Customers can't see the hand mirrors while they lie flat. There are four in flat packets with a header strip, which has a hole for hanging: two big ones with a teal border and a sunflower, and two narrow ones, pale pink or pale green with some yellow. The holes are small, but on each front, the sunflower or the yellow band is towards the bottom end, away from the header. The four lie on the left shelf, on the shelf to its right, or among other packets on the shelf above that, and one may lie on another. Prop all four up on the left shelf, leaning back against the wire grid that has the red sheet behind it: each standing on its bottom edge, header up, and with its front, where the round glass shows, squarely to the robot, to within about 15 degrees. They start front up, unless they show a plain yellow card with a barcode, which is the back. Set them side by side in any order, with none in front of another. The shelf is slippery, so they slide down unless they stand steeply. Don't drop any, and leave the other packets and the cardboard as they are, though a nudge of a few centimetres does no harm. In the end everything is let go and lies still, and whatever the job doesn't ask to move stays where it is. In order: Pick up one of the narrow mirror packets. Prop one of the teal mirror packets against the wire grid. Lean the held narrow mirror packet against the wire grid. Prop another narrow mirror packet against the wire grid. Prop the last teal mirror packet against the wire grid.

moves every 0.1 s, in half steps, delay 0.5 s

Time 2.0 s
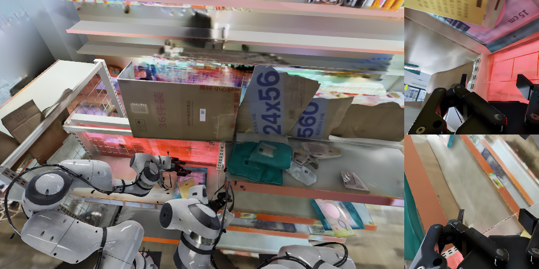C549 R532708324561571535452568445082e585632232 L491754400576560525455521587077e376657317

R448592516530464496495
R448592514530464496489
R447594512530464496494
R445594513528466496490
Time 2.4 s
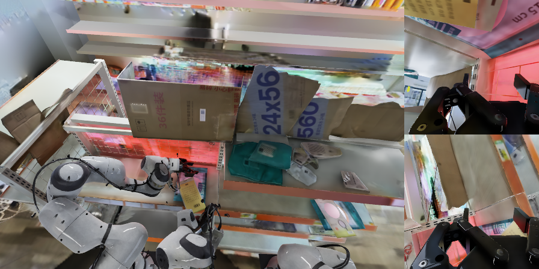C549 R520727326551558564470581450070e579640224 L500763406577558526457518588073e380668330

R444592516528466496495
R445590513528466494491
R445588511528464494495
R456574507525470498493
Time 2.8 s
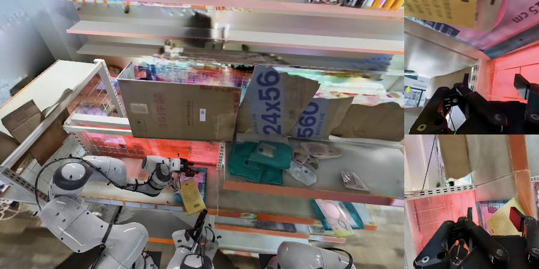C549 R510746329533541585484591462059e571658213 L500764406577558526457518588073e380668331

R462560507521476499500
R473536501512486498500
R481522500506490500500
R492506501
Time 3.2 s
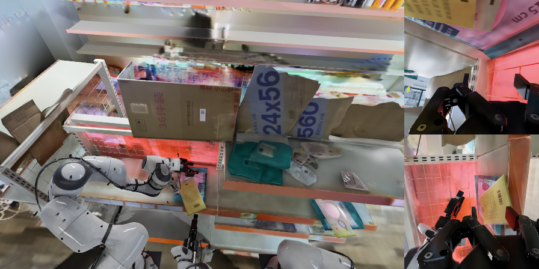C549 R499765331510521597496598479048e566684204 L500764406577558526457518588073e380668331

Re491490503
Re491486503
hold
hold
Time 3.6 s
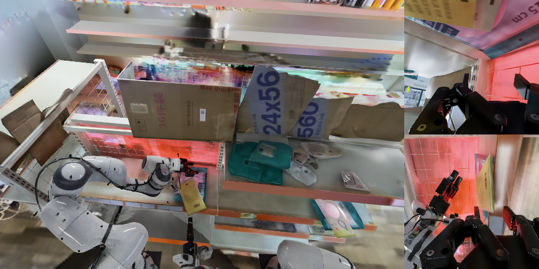C549 R492777332495509600499600491042e567705202 L500764406577558526457518589073e380668331

hold
hold
hold
hold
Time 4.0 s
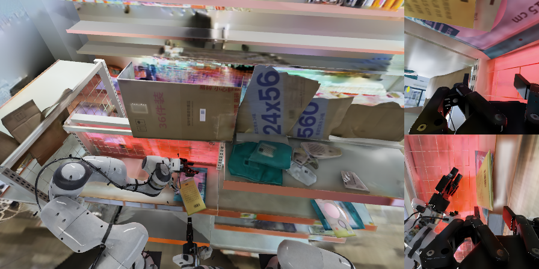C549 R491777333494508599499600492042e567705202 L500764406577558526457518589073e380668331

R500506525499502498490
R499512551499502498490
R497516563497502499488
R493512551497500499495e458504530
R494502525e471488519
R497500516
R498500513
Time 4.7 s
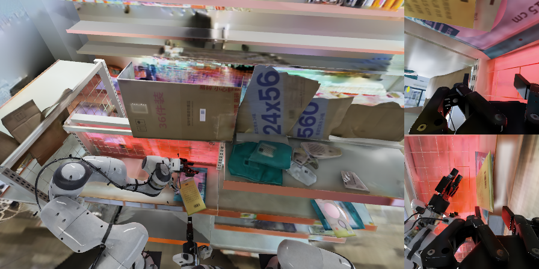C549 R492777335495508600500600492036e565705203 L500764406577558526457518589073e380668331

R498502513
R499498509501500502490e484484510
R499494504501500502490e484476510
R500492500500500500484
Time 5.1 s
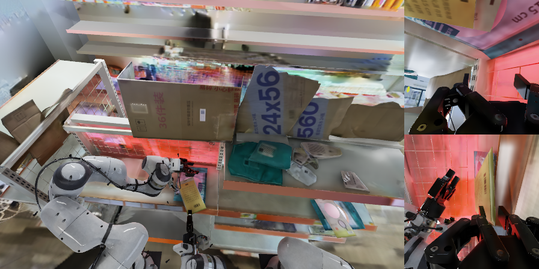C549 R491779344496509600501600491027e559707208 L500764406577558526457518589073e380668331

R499490498500500500491
R502488499503500501488
R502486499503500501493e495482504
R503476497506500500491e498476501
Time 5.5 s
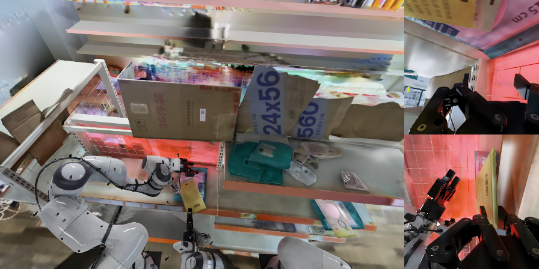C549 R491779346495508600500600492021e557707209 L500764406577558526457518589073e380668331

R507470491506500500491
R524466472
R536462453
R533470456
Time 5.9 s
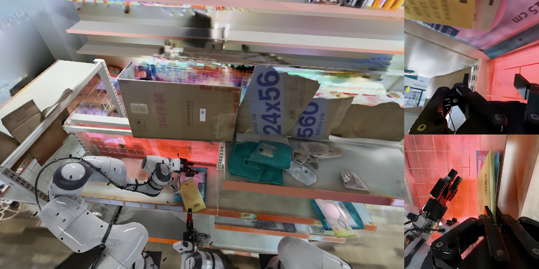C549 R491777346495507600500600493009e556704209 L500764406577558526457518589073e380668331

R530470460
R534470465
R531472468
R532468459
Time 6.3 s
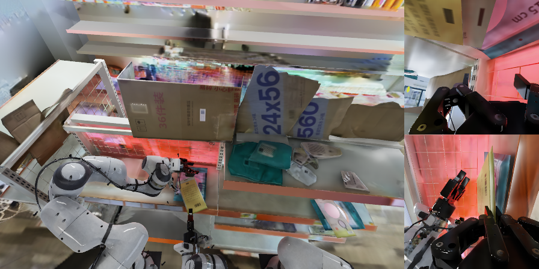C549 R494771342495504600500600496008e559698207 L500764406577558526457518589073e380668331

R530474466
R531476468
R518482479
R516488484
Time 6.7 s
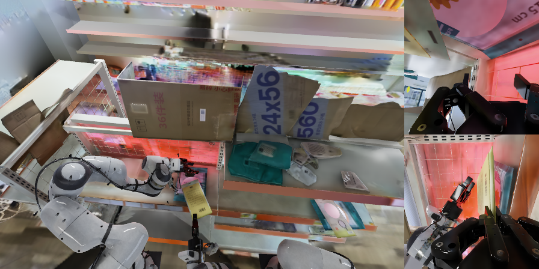C549 R500766334495504600500600496008e567692202 L500764406577558526457518589073e380668331

R515490488
R517486481
R517486481
R514490486
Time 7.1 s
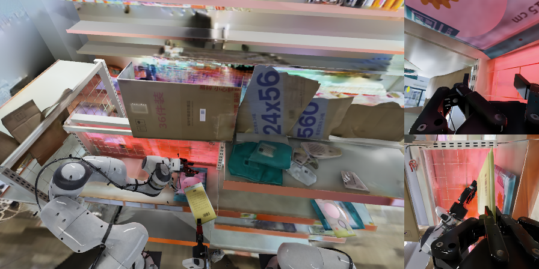C549 R505760327495503600500600497008e575684199 L500764406577558526457518589073e380668331

R512492492
R510492492
R511492490
R511492490
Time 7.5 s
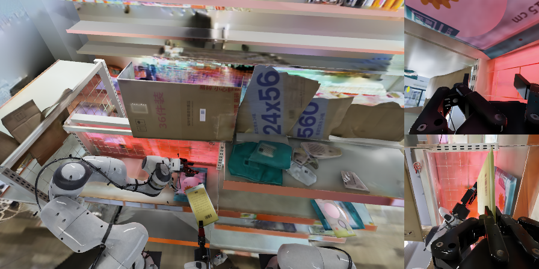C549 R507758324495503600500600497008e579681198 L500764406577558526457518589073e380668331

R509496495
R504498501
hold
hold
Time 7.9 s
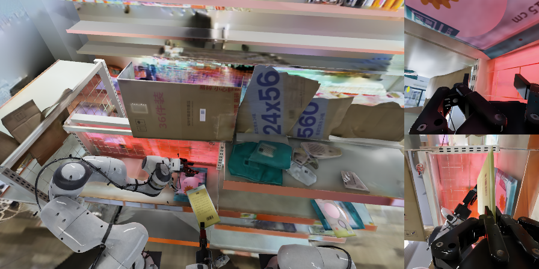C549 R509757322495503600500600497008e582679198 L500764406577558526457518589073e380668331

hold
hold
L501522510499502498500
L504546522497502497500
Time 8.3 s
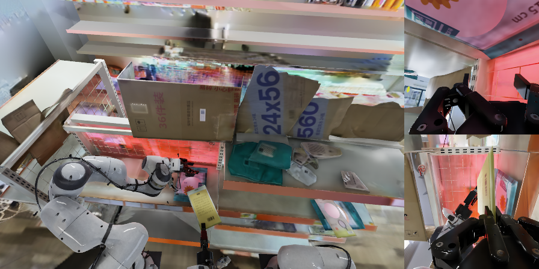C549 R510756321495503600500600497008e583678198 L500764406577558526457518589073e380668331

L506562530494504496500
L508558529495504498500
L505542520
L502532512497500499500
L503526503
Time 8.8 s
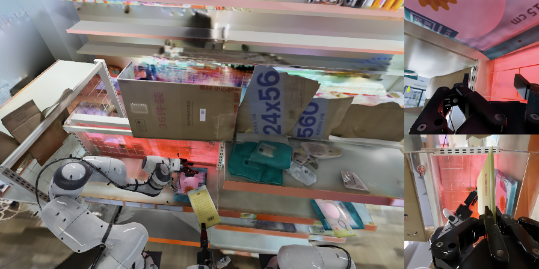C549 R510756321495504600500600496008e583678198 L500767407578558525457519589073e380670332

L501524502
L499518496501506502500
L499512492499512503500
L494504483496522501500
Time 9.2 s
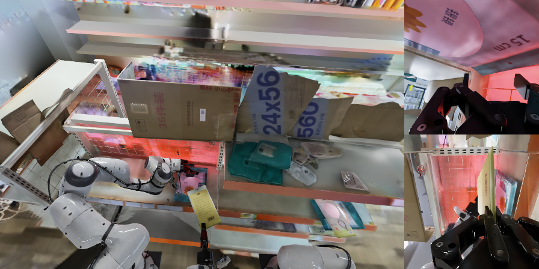C549 R510756321495504600500600496008e583677198 L501777411579557522459522589073e381680337

L489500476496530501500
L486500473498532501500
L487498475497530499500
L491500474496528499500
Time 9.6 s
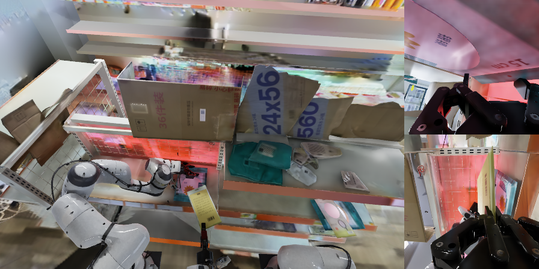C549 R510756321495504600500600496008e583677198 L501782410580557519463523590073e381683337

L491498474496530501500
L489498474499530503500
L491500475498528501500
L494502483498516501500
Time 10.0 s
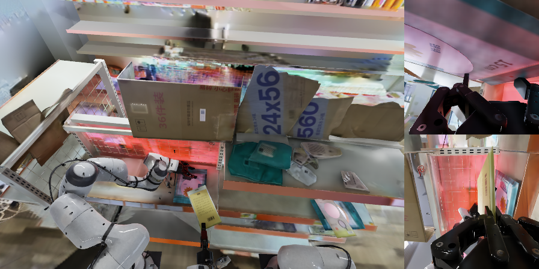C549 R510756321495504600500600496008e583677198 L499782406582557503480524595073e381680337

L499500490498506501500
L500500487
L498500484
L497498486504502501500
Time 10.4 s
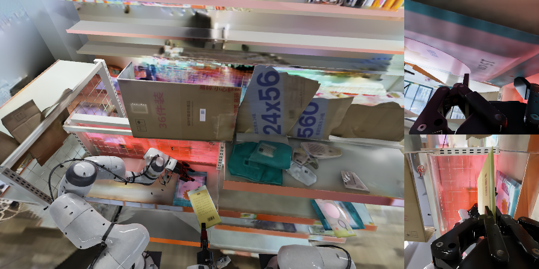C549 R510756321495504600500600496008e583677198 L497782400581557484501525597073e381679336

L497494484511504500500
L497492486513504500495
L495492485513506500495
L495496485513506500494
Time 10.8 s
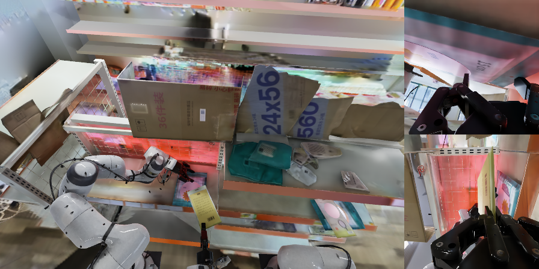C549 R510756321495504600500600496008e583677198 L497782399580556481505526597073e381679337

L497496480511506500500
L496492482508504499485
L495488485504504501486
L495488485500504500475
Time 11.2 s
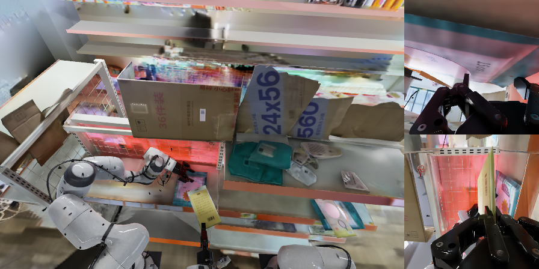C549 R510756321495504600500600496008e583677198 L497781400580558486507515599068e380679335

L495494480496504501486
L495500485494502502474
L497504484492502503483
L498504501494500502479
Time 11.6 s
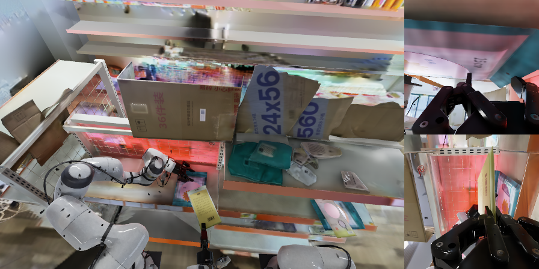C549 R510756321495504600500600496008e583677198 L496780400580558489508508599059e378679334

L499504504494502500487
L501508504492502501488
L501510504494502500493
L503510508504500501481
